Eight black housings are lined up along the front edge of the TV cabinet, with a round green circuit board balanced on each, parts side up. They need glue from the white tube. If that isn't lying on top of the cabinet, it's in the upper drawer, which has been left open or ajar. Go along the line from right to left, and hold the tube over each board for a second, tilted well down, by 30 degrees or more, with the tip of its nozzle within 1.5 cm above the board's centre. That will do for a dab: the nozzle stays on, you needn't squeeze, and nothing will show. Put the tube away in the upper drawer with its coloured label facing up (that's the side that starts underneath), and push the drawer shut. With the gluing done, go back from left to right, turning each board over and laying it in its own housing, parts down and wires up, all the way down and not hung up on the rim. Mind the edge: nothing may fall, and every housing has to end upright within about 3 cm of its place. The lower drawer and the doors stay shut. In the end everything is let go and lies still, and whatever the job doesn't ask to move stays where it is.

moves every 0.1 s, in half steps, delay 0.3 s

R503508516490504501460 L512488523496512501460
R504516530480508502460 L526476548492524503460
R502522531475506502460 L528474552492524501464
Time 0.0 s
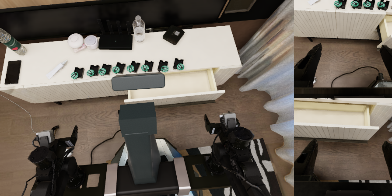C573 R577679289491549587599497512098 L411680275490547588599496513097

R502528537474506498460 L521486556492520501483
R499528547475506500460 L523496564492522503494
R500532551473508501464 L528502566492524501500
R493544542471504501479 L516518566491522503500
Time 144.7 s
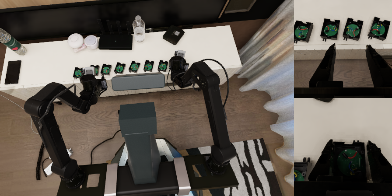C573 R549721382520549585597499477049 L434703346492557582600500509050

R519450443496480501500
R520456451498484501500
R517460461498486501500
R516466465498488501500
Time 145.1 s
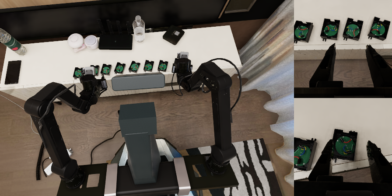C573 R550713372507554584600499492049 L434703346492557582600500509050

R514470472498490501500
R510478480
R508480485501496502500
R506484485500494500500
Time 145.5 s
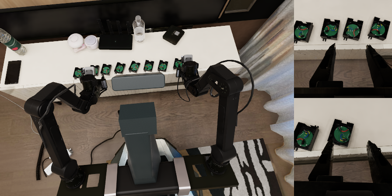C573 R552708364498556583600500503049 L434703346492557582600500509050

R508486485
R508486487500496500500
R506486487498494501500
R506486487
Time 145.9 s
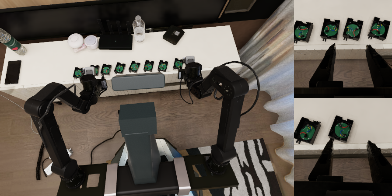C573 R553705361495557582600500506049 L434703346492557582600500509050

R506488492500498500500
R503492495
R504494499
R504496499
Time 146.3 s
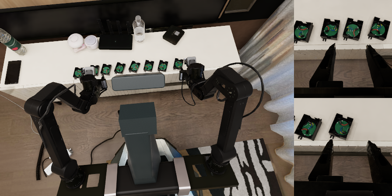C573 R553704359492558581600500509049 L434703346492557582600500509050

R502498499
R502496499
hold
hold
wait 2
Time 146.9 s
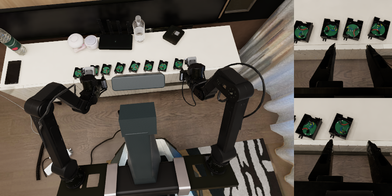C573 R554703358492558581600500510049 L434703346492557582600500509050

hold
hold
hold
hold
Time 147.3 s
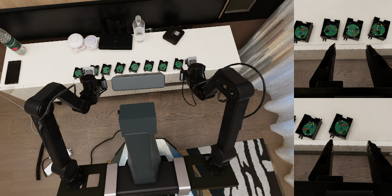C573 R554703358492558581600500510049 L434703346492557582600500509050

hold
hold
hold
hold
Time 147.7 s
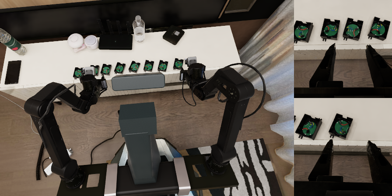C573 R554703358492558581600500510049 L434703346492557582600500509050

hold
hold
hold
hold
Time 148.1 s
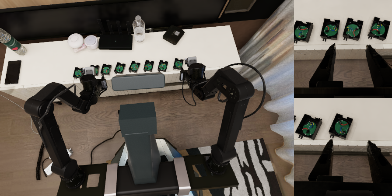C573 R554703358492558581600500510049 L434703346492557582600500509050

done
